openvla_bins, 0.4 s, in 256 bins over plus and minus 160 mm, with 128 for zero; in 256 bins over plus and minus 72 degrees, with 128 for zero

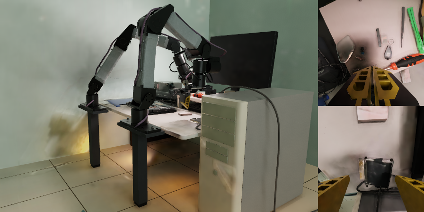R 166 -2 1132, -2 99 17, 95 -3 32, 94. L 169 -91 1384, 39 89 23, 16 18 -97, 3. Camera 278, 0 -98 -19

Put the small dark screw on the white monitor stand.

129 133 127 128 128 128 255 139 142 126 128 131 128 0
